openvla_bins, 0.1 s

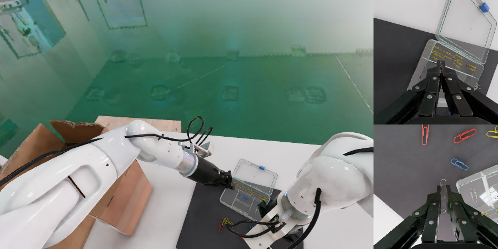R 246 311 576, 10 62 78, -56 -61 55, 7. L 161 219 683, 67 45 59, 74 -40 -53, 0. Camera 713, -12 -64 -76

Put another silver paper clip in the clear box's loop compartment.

127 121 135 129 116 112 0 128 128 128 128 128 128 0
